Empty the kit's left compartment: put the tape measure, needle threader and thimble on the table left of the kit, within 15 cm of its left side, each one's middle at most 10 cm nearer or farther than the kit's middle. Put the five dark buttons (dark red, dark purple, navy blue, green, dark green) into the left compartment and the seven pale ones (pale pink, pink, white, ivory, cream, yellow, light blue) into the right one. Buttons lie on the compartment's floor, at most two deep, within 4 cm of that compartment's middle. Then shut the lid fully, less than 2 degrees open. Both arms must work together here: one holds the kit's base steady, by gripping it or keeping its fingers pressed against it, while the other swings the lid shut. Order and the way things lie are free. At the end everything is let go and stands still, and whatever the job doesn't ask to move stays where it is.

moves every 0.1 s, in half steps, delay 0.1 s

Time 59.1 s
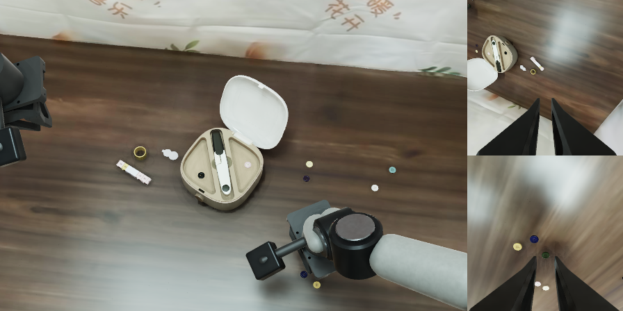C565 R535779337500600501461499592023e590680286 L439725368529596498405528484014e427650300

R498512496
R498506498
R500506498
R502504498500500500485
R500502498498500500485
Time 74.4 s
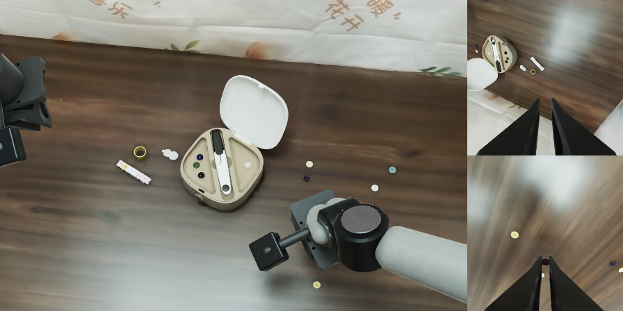C565 R530770343498600505460495592009e587678289 L439725368529596498405528484014e427650300

R389468589509500505500
R383484591509500505500
R377494588509498505500
R379506574507496505500
R385506567507496507500
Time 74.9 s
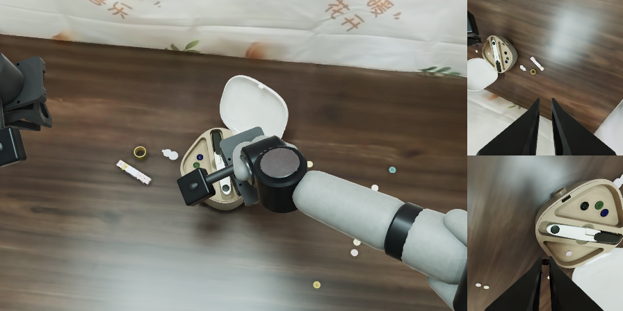C565 R504766367496599514461486591009e566683300 L439725368529596498405528484014e427650300

R409506554505498506500
R428506542504500504500
R456504523
R475500507
R492500501
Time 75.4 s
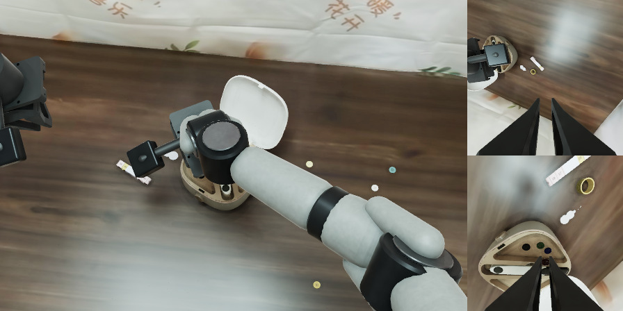C565 R489767376493598517461482590009e548686304 L439725368529596498405528484014e427650300

R502502502
hold
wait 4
R495502490
R492506479
R487512471
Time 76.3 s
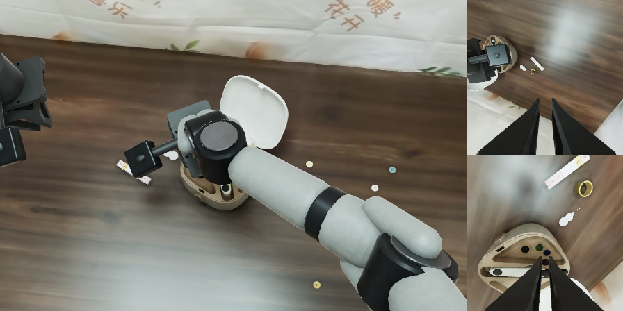C565 R488767375494598517461481590009e547686304 L439725368529596498405528484014e427650300

R489516469
R498518480
R501518490
R502510498
R504506498
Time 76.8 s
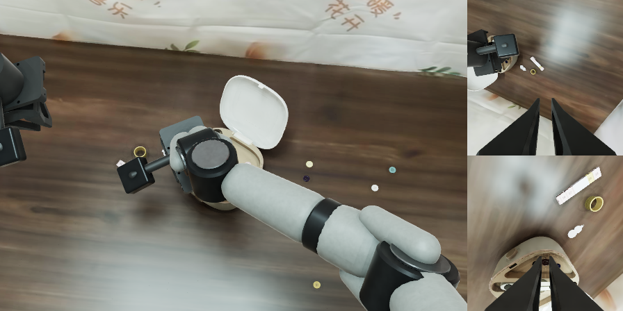C565 R487771371493598517461482590009e548688303 L439725368529596498405528484014e427650300

R500500498498498500507
R500500498498498502507
R500494500500500500505
R502488500
R513480487
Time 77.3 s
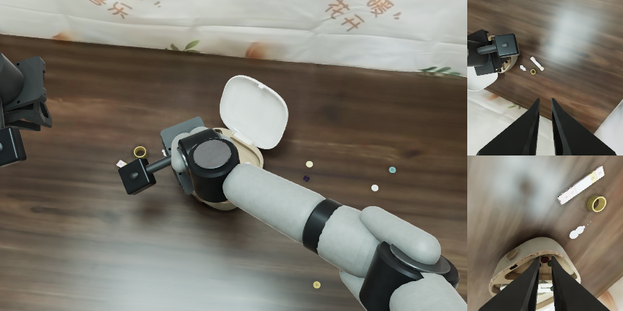C565 R487771371493598517461481590015e550688303 L439725368529596498405528484014e427650300

R523472475496500500500
R559478453492502497500
R586486438491502495500
R608498420489502493514
R621504410489504491514
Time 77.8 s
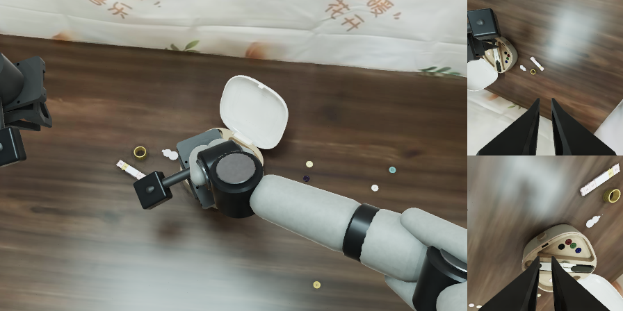C565 R498765358493599513460485590020e566684299 L439725368529596498405528484014e427650300

R626502406489504491508
R624502404487504493500
R617504411489504495500
R611510415491504495500
R589522428491502495500
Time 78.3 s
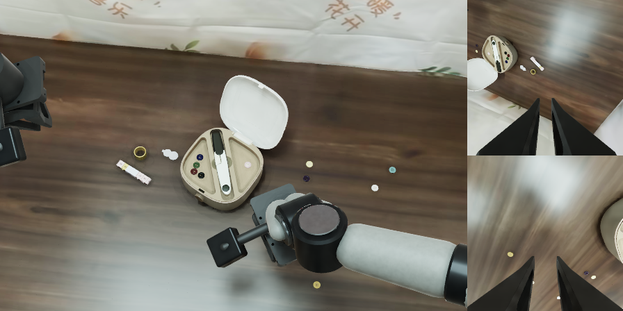C565 R526767335498600504461495592028e588678289 L439725368529596498405528484014e427650300

R572532442492502497500
R538534466
R514536476
R503528488
R499518494
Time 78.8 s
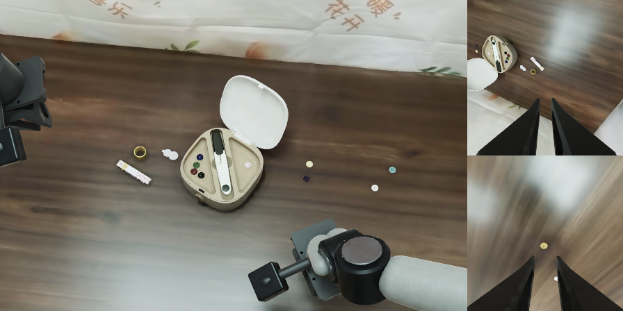C565 R536774328500600501463499593028e595676283 L439725368529596498405528484014e427650300

R496508498
R496504498
hold
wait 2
R498508498
R498516498
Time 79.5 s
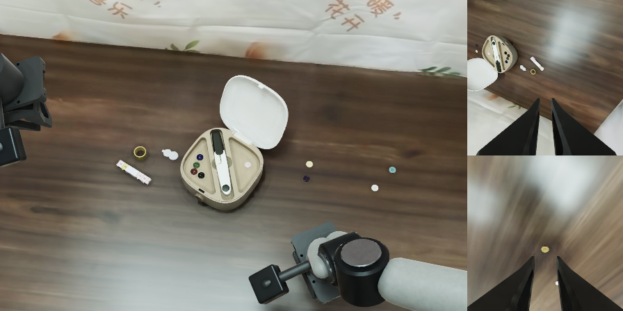C565 R535775328500600501462499593028e594678283 L439725368529596498405528484014e427650300

R498524496
R498528496
R498520496
R498512496
R498504498
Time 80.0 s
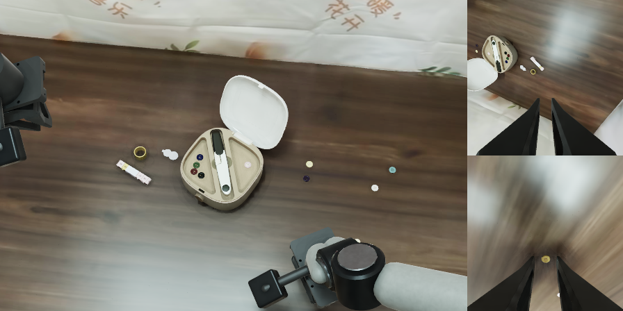C565 R535780327500600501462499593028e593681283 L439725368529596498405528484014e427650300

R500504498
R500502498500500500480
R500502498500500500480
R500500498500500498491
hold
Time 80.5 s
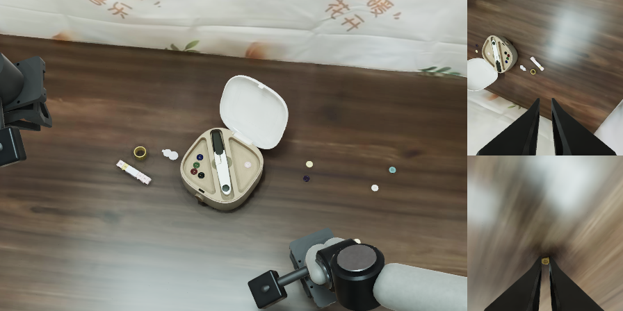C565 R535781327500600501462499592009e593681283 L439725368529596498405528484014e427650300

R498488500
R500476502
R489462525504500498500
R473450547508500495500
R453448582511500493500
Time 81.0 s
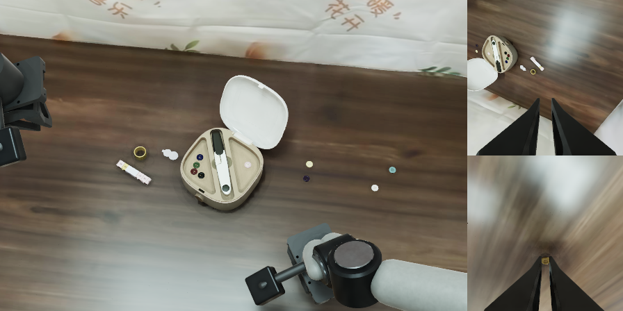C565 R533776330502600502462499592009e589679286 L439725368529596498405528484014e427650300

R435448608517500490500
R431460624519500488500
R423474623519498488500
R424486615517496490500
R427490603515496490500
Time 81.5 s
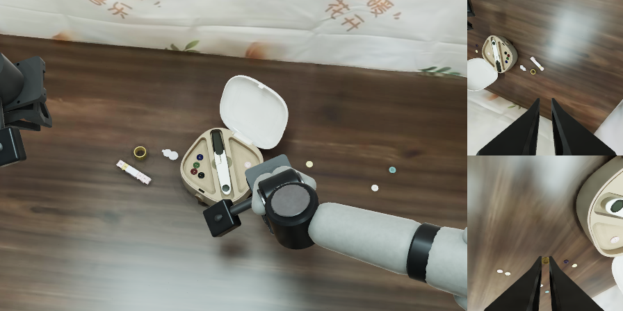C565 R518768360512598518461488591009e573681298 L439725368529596498405528484014e427650300

R444494573509498493500
R457496545506498497500
R476500519
R495500507
hold
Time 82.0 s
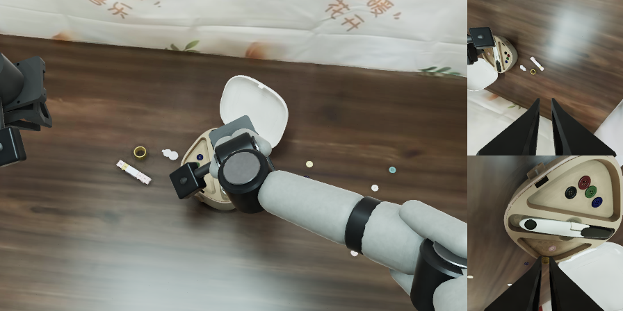C565 R510767371515596524459484590009e559682303 L439725368529596498405528484014e427650300

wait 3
R500502500
R500504498
R500506498
R498506498
R498504498500500498507
R498502498500500498507
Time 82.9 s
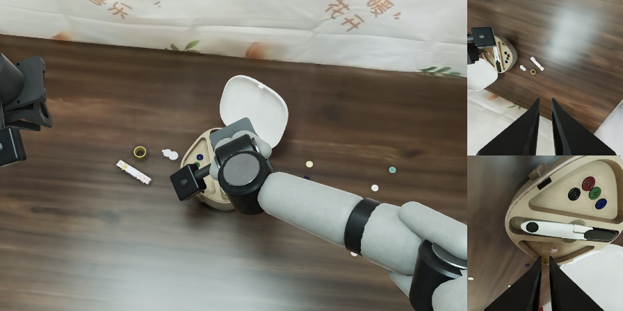C565 R510769371515596523459485590010e559683302 L439725368529596498405528484014e427650300

R498496500500500500505
R500494500
R517488488498492502500
R534484478494484503500
R574484462488468503508
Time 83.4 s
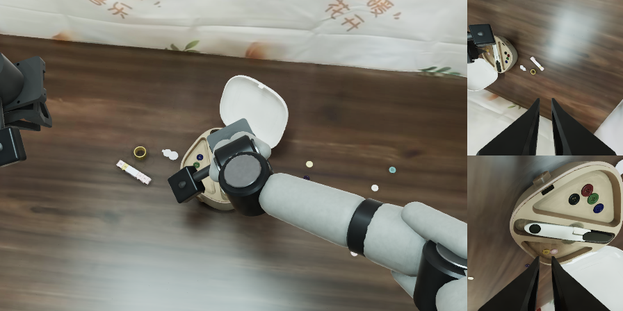C565 R512766367510597522450486586016e567679300 L439725368529596498405528484014e427650300

R603490448487458506508
R630496435482450504505
R639500430480446502500
R629504431480446500500
R618510437482450500500
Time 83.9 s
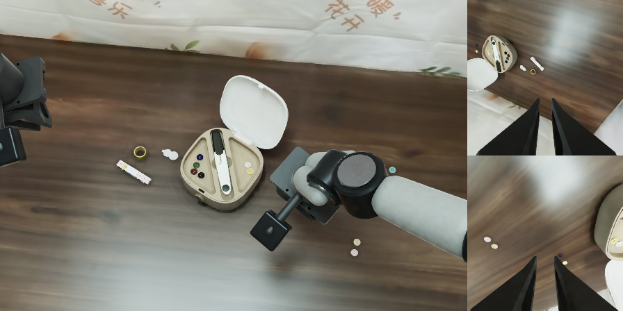C565 R537766352500600509419495558022e586670292 L439725368529596498405528484014e427650300

R589524450486460500500
R574536464490472497500
R540536481494486499500
R513536489
R499524494
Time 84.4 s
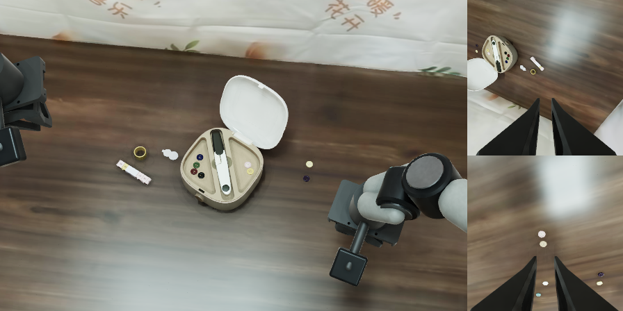C565 R552774345500600501408500539022e591668288 L439725368529596498405528484014e427650300

R492510497
R494502501
hold
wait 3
R500506502
R502516502
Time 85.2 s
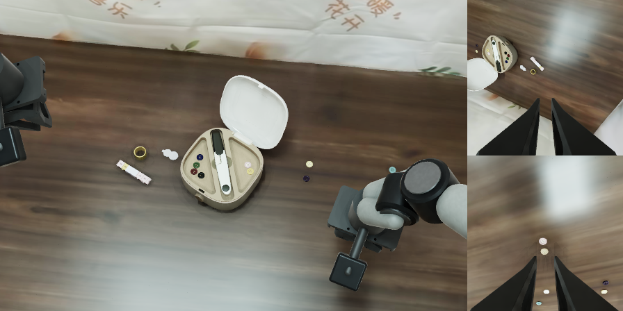C565 R551775345499600501408499539022e590670288 L439725368529596498405528484014e427650300

R502524500
R500528498
R498520498
R496512500
R496506500
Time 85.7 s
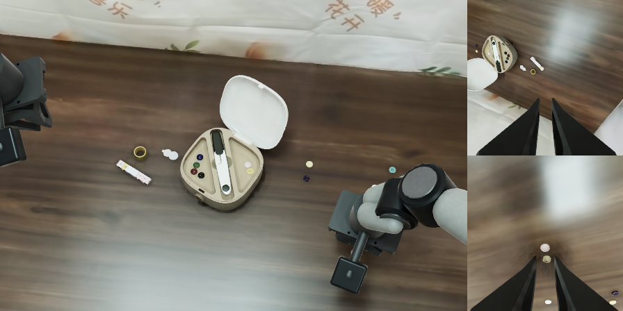C565 R552780345500600500408499539022e589673289 L439725368529596498405528484014e427650300

R498504500
hold
hold
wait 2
R500502500500500500486
R500500500500500500486
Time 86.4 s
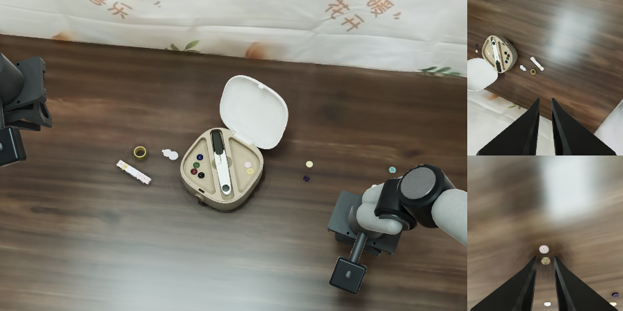C565 R552781345500600500408500538016e589673289 L439725368529596498405528484014e427650300

R494498501500500502493
R490496501
R486482504502502502500
R487468506502504500500
R458454521506518501500
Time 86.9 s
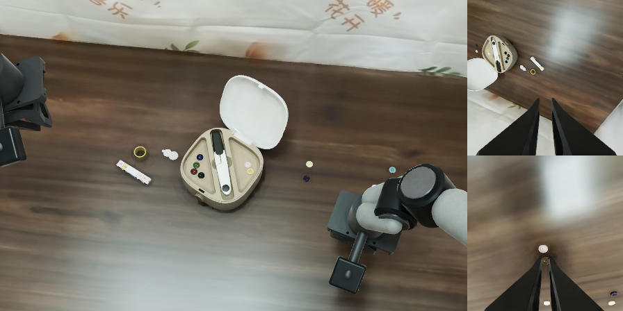C565 R549778345498600501408498539009e588673290 L439725368529596498405528484014e427650300

R444448536512534499500
R410452546516546500500
R389456556518552500500
R368470559520554498500
R357484556518552498500
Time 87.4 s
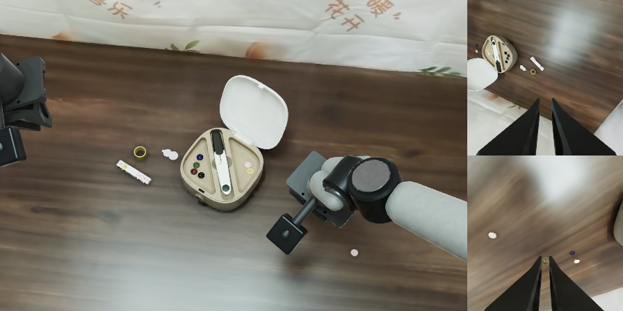C565 R531767360505598517433491574009e581674294 L439725368529596498405528484014e427650300

R368498545514546496500
R392502542513544494500
R427500528508528495500
R449498512502514498500
R480498504500506500500
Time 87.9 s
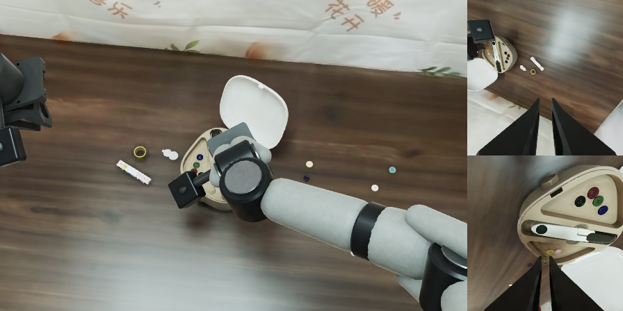C565 R507767369514596524457484589009e561683302 L439725368529596498405528484014e427650300

hold
R506502497
R508502497
R508502499
R506502499
hold
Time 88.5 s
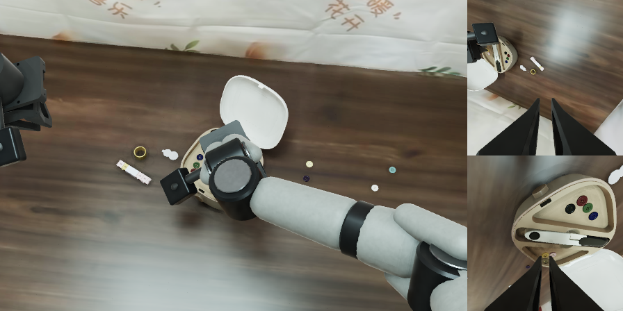C565 R507767369515596524458484589009e559684302 L439725368529596498405528484014e427650300

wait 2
R502504498
R502508498
R502512498
R502516500
R502516500
R498512502
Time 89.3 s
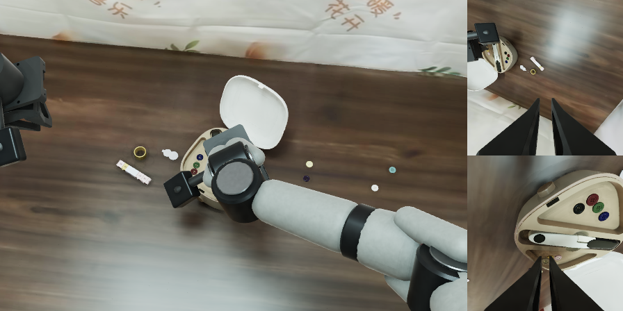C565 R509770368515596522459486590009e559685302 L439725368529596498405528484014e427650300

R494504503502500500507
R494500503502500500507
R492488501502498500505
R494478501
R509470491498498502500
